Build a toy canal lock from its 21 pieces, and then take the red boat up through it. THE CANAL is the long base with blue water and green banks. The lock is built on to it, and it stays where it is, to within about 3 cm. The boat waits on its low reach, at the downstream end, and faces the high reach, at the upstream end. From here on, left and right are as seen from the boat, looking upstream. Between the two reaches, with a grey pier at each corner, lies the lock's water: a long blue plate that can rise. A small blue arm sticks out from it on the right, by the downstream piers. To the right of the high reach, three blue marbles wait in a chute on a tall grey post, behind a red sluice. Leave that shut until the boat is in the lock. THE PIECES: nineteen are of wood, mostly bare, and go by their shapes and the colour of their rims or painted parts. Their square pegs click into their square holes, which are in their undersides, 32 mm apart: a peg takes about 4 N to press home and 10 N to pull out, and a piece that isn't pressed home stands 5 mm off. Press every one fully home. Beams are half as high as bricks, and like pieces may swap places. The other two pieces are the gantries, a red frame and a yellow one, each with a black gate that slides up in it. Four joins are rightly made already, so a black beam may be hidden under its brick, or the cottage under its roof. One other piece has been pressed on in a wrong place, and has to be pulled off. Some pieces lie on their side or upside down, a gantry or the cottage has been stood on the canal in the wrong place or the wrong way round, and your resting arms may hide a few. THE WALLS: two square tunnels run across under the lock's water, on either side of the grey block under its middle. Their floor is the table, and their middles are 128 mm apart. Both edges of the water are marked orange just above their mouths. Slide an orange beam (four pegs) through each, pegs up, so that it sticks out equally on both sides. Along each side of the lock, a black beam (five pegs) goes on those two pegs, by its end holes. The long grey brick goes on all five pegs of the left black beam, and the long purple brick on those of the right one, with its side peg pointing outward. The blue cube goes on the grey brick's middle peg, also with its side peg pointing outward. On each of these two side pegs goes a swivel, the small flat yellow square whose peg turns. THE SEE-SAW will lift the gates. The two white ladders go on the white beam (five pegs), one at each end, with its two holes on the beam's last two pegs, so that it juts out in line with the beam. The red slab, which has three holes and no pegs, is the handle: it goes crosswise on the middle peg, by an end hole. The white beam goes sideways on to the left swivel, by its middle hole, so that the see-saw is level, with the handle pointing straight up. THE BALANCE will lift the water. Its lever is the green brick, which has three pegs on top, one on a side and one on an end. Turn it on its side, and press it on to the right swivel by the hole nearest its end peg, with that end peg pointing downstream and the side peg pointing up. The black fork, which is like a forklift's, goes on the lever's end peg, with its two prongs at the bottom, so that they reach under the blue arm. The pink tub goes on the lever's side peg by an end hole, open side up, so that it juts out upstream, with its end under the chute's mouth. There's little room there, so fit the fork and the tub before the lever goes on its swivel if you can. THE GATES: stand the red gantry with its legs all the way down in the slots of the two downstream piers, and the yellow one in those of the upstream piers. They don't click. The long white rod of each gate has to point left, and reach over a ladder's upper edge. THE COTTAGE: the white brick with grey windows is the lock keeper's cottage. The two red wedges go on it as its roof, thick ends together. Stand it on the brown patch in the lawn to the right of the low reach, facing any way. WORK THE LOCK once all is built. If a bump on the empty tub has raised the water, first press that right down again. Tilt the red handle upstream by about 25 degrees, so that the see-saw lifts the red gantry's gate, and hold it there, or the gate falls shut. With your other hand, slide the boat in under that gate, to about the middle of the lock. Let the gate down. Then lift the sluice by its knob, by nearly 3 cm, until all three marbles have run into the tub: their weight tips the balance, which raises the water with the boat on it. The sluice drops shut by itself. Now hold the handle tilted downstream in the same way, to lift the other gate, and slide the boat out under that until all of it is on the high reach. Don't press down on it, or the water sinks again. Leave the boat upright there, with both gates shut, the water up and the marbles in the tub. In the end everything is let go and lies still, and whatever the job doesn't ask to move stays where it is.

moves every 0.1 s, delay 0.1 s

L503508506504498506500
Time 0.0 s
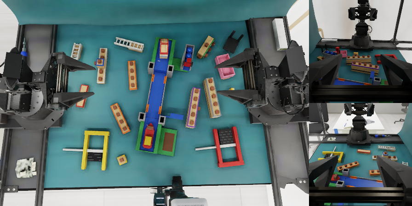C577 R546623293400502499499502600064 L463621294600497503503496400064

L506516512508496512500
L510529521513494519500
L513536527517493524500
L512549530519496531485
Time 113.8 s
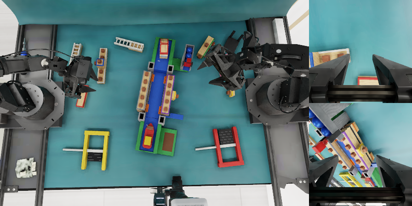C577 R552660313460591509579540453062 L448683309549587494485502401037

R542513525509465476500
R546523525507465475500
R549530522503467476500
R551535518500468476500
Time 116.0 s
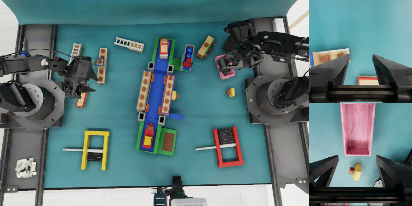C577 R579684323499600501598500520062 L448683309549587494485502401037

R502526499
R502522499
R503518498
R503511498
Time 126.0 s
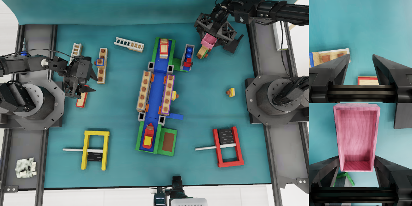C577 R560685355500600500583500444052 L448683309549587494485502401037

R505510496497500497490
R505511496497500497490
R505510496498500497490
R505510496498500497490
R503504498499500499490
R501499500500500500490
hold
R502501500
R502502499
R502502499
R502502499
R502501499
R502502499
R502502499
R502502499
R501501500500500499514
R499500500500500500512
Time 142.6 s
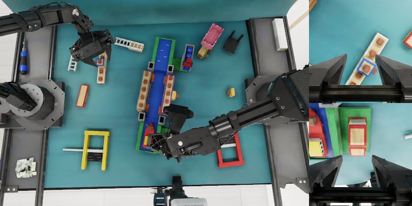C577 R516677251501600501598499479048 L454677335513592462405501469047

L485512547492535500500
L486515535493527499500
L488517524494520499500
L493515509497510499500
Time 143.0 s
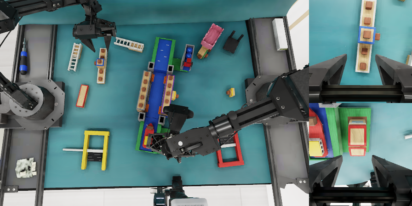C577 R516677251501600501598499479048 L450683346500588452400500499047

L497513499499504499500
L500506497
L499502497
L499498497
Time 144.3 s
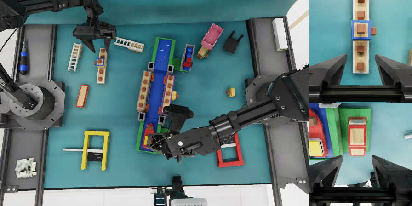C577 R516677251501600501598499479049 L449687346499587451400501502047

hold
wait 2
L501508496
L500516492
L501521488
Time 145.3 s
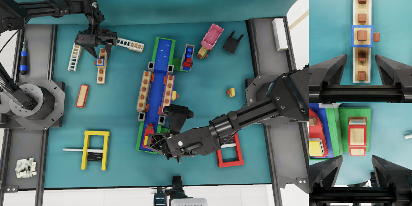C577 R516677251501600501598499479049 L449694342500588453400501502047

L499510495
L499507496
L499507496
L499507496
L499507496
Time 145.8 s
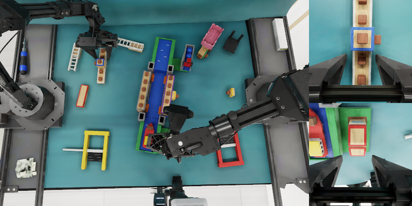C577 R516677251501600501598499479049 L449695341500588453400501502047

L500505497
L500502498
hold
hold
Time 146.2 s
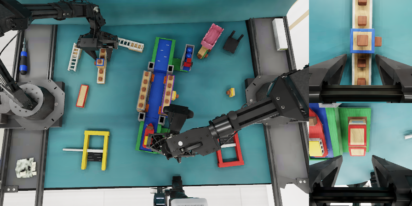C577 R516677251501600501598499479049 L449696340499588452400500502047

L500501500500500500468
L500500501500500500468
L500500500500500500479
L500500500500500500486
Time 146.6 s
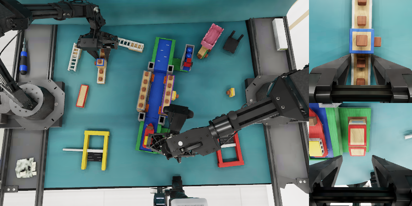C577 R516677251501600501598499479049 L449696340499588452400500502031

L500500500500500500486
L500500500500500500486
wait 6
L500487500
L501475499
L506476499502488499490
L513484499505476498490
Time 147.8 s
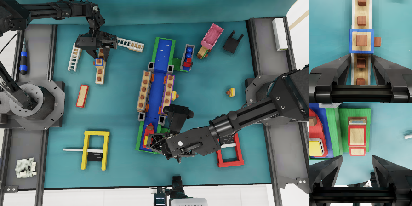C577 R516677251501600501598499479049 L449692339502588452400500494031

L516490499505465498490
L516492499504460498490
L515492502503457497490
L512492504501455497490
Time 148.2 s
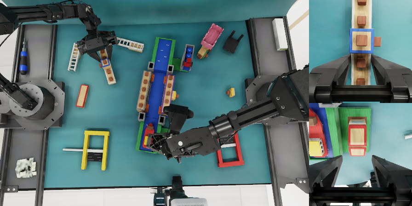C577 R516677251501600501598499479049 L455691337521589459410501456031

L509491507500457498490
L507491508499461498490
L504493508499468498490
L502495509499472498490
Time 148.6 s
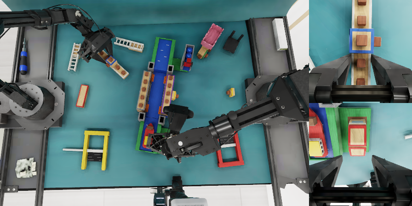C577 R516677251501600501598499479049 L458689339539588473443500418031

L500503508500482498490
L500510507501491499490
L500508505501496499490
L499505503
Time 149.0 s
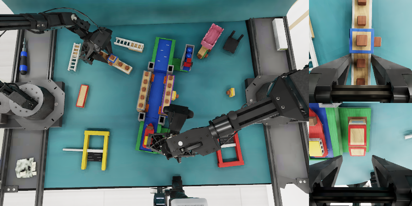C577 R516677251501600501598499479049 L459691340543588477452501412031

L499501503
L499501503
L499500504
L499500503
L499500503
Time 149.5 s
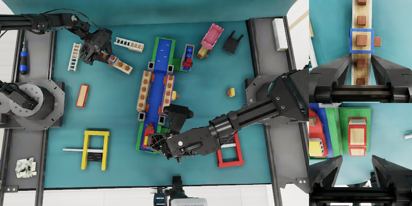C577 R516677251501600501598499479049 L459692340543587478452501412031

L499500502
hold
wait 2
L500506501
L500511502
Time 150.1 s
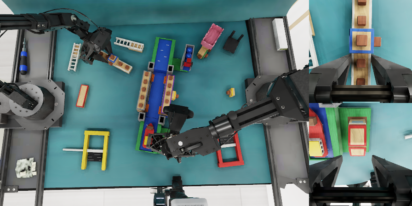C577 R516677251501600501598499479049 L459693341543587478453501412031

L499512501
L499511500
L500507499
L500503499
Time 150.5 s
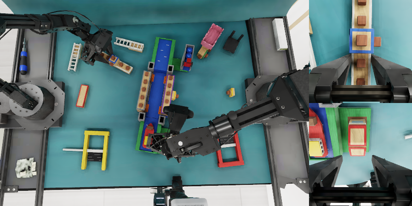C577 R516677251501600501598499479049 L459696341543587478453501412031

hold
hold
L499501498
hold
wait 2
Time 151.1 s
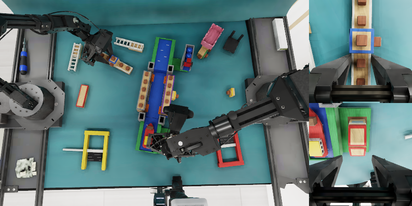C577 R516677251501600501598499479049 L458696341543587478453501412031

hold
R492497510501498503500
R485495520502496505500
R475491531503492509500
R468488539505489511500
R461485547507485513493
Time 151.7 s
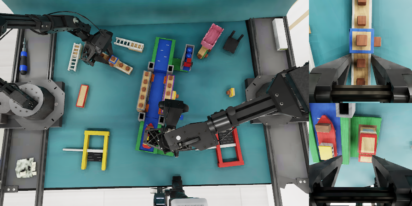C577 R510676259493600505599507489049 L458696341543587478453501412031

R457482552509482514493
R455481558512480515500
R455483561514479515500
R457487564516477514500
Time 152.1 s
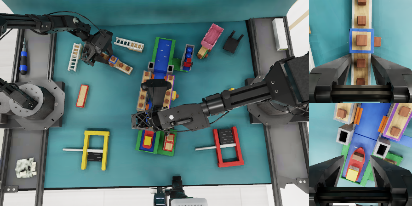C577 R496673278477596514597521515042 L458696341543587478453501412031

R458490565517476514500
R461494567519475512500
R465500569521475510500
R470509569523474507500
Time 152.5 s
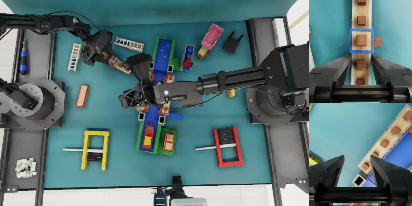C577 R483669301456586525582528549042 L458696341543587478453501412031

R474515569525474505500
R479519563525475503500
R483521557524475502500
R486522544518480501500
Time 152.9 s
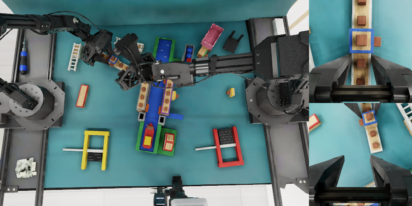C577 R476673323442575533561512578042 L458696341543587478453501412031

R487523533513484500500
R487523520507491499500
R486520512503496500500
R488511505
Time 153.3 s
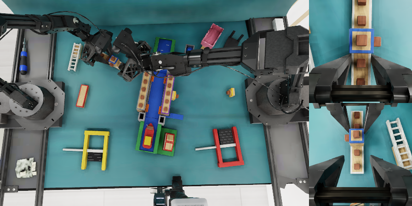C577 R473681332439572534551502586042 L458696341543587478453501412031

R491503503
R494499502
R495499501
R495500501
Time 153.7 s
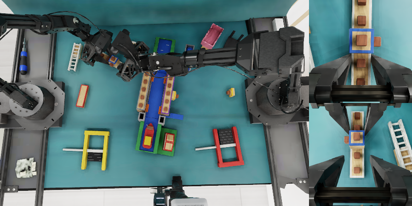C577 R472682332439571534550502586042 L458696341543587478453501412031

R495500501
R497500501
R498499501
hold
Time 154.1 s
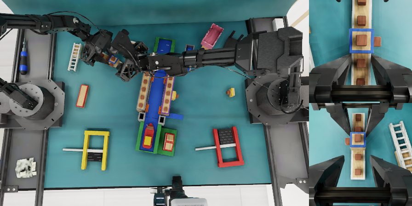C577 R471682332438571534550503587042 L458696341543587478453501412031

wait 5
R495507503
R489513506
R487516507
R488515507
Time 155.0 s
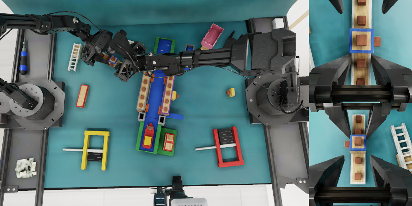C577 R468685334438571534550502587042 L458696341543587478453501412031

R493509503
R497504501
hold
R499499499
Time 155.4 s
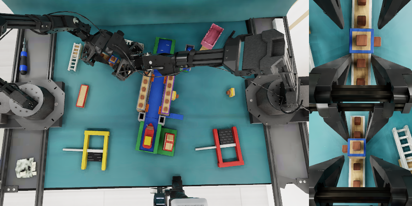C577 R466688335438571534550502587042 L458696341543587478453501412031

hold
R497502500
R495504503
R494506503
R494507503501500500500
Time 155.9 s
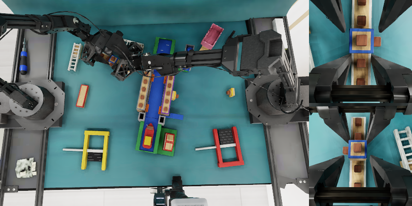C577 R465689336438571534549502587042 L458696341543587478453501412031

R496503502
R498502500
hold
hold
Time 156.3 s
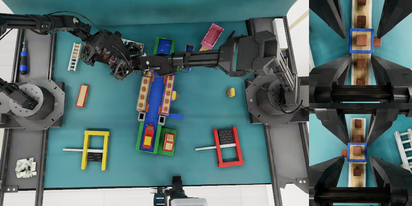C577 R464690337438571534549501587042 L458696341543587478453501412031

R500499499499500500474
R500499499499500500474
R500500500500500500485
R500499499500500500487
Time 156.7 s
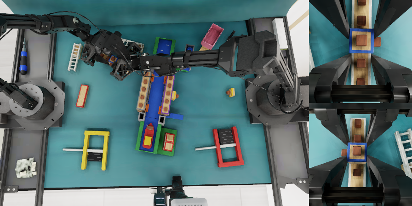C577 R464690337438571534549501587030 L458696341543587478453501412031

R500499500500500500487
R500499499500500500487
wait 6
R500499500 L498503499500500501490
R500497500 L497506497500501502490
R498490500500500502490 L495508497
R496483500501499503490 L495509496499501503490
R494478501501499504490 L494510496499501503490
R494479501501500504490 L495509496499501503490
R494476500501499504490 L494510496499501503490
R493472501501499505490 L494511495499502504490
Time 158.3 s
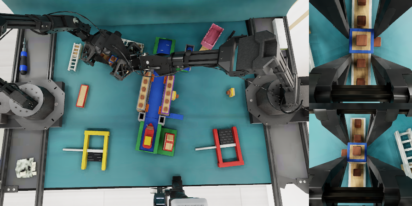C577 R464690337438571534549501587030 L458696341543587478453501412031

R492469501502499506490 L493512494499502504490
R491468501502499506490 L493512494498502504490
R491465501502499507490 L492513495498502504490
R490462502502499508490 L491514494498502504490
R489460501502499508490 L491515494498502505490
R490461501503499508490 L491514494498502505490
R490461501502499508490 L491514494498502505490
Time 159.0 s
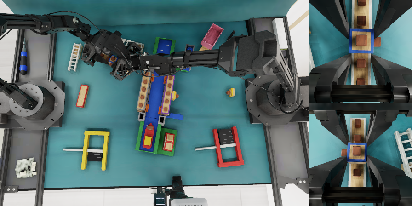C577 R464690337438571534550501587031 L458696341543587478453501412031

R490462501502499508490 L492514494498502504490
R490461501502499508490 L491514493498502504490
R490461501502498508490 L492514494498502504490
R490462501502499507490 L492514494498502504490
R490461501502499508490 L491514493498502505490
R490462501502499508490 L491514493498502505490
R491461501503498509490 L491515493498502505490
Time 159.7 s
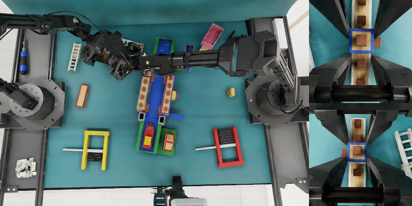C577 R464690337438571534550501587031 L458696341543587478453501412031

R492461501504498511490 L491515493498502505490
R492461502500498510490 L491515493498502505490
R492461502496498507490 L491515493498502505490
R491461501497499503490 L491515493498502504490
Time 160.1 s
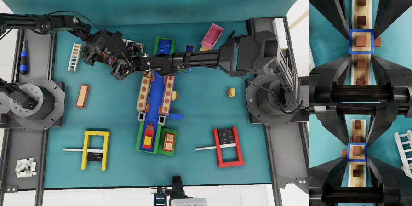C577 R464690337436570533548503588031 L458696341543588478453501412031

R489463500500500500490 L491515493498502504490
R489463500505501503490 L491515493498503505490
R500500500500500500490 L500500500500500500490
R500500500500500500490 L500500500
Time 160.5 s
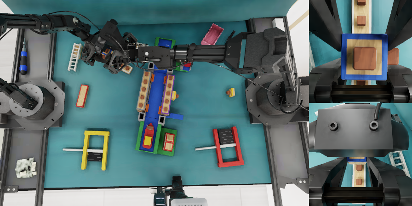C577 R459669338430562535548504588030 L458696341543587478453501411031

R503523499499500495490 L499501499
R504527499499501494490 L499501498
R509532499498501491490 L499502496500502502490
R512533498497502489490 L499504494500503502490
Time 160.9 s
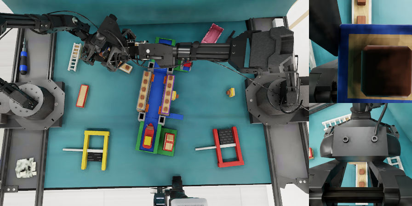C577 R460667338430563535548505588030 L458696342544587478455501411031

R513534498497502487490 L499505493500504503490
R514537498497502486490 L500503494500503502490
R514539497497501486490 L501501494500503501490
R515541497496501486490 L502500495501503501490
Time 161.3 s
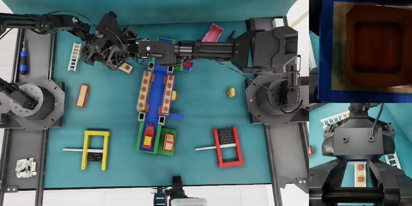C577 R462665338434566535549503587030 L458696342543587479455501411031

R514544496496501486490 L502500495501503500490
R511546497497501488490 L502500495
R509545498498501490490 L501500495
R508545499498501490490 L502500495
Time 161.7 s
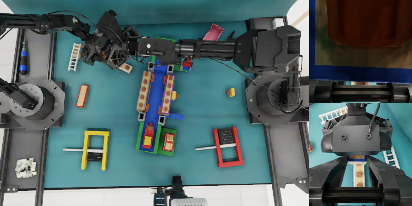C577 R463664338436569535550502587030 L458696342543588479455501411031

R508545498498500490490 L502500495
R508546498498500490490 L502500495500503501490
R507544498498500491490 L502499495500503501490
R506538498498500493490 L502499495
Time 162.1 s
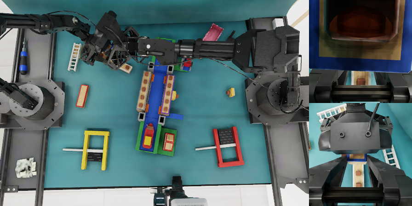C577 R464668338439571534550501586030 L458696342543588479455501411031

R505527498499500495490 L502499495501503500490
R503516499500500497490 L502500496
R502508499 L501500498
R501503499
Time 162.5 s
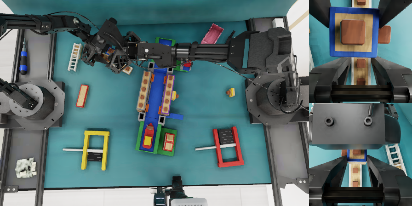C577 R465675337442574534550499586030 L458696341543588478453501412031

hold
hold
hold
hold
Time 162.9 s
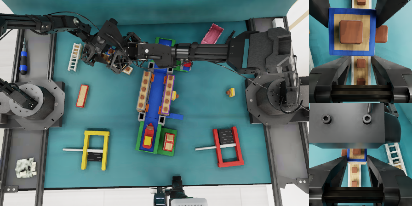C577 R465675337442574534550499586030 L458696341543588478453501412031

hold
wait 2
L500500499500501501514
L500501499500501501512
L497495500499500501509
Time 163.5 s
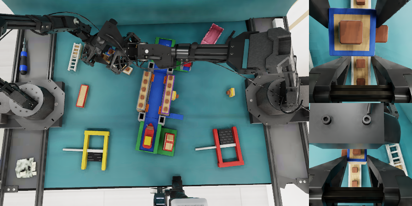C577 R465675337442574534550500586030 L458696340542588478451501413040

L494490504
L491481508
L489475512
L488475514
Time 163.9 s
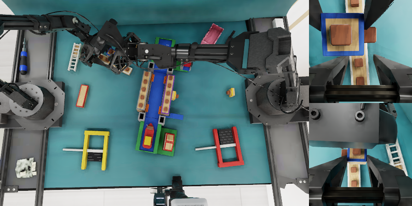C577 R465675337442574534550500586030 L456692339540588475449499414040

L490477514
L495484513502498499500
L498489512502498499500
L500493511502498499500
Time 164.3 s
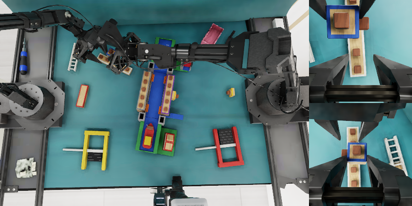C577 R465675337442574534550500586030 L453688339540588475449498414040

L501494512502497499500
L501494511502497499500
L501494511502497499500
L501495509502498499500
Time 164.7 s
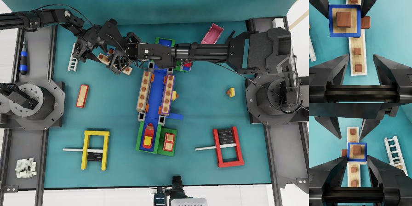C577 R465675337442574534550500586030 L453687341540588476450499413040

L501497506
L501498503
hold
hold
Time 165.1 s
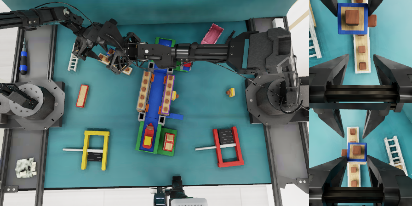C577 R465675337442574534550499586030 L453687342541588478451501413040

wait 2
R503497496498505498490 L500497500
R506496490496510496490 L501492500501501501500
R508489481496516494490 L501493500
R509483472496518493490 L501497499
R516483463497525492490 L502500498
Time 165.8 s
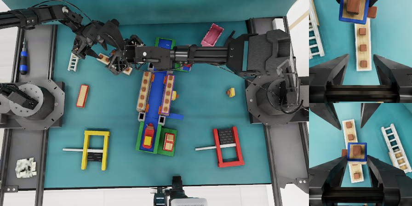C577 R469674333454580539565501576031 L453685343540589479451501413040

R521483458499532491490 L502500498
R527486457503537493490 L502500497
R531488457507539495490 L502500497
R534490460512539499490 L501500498
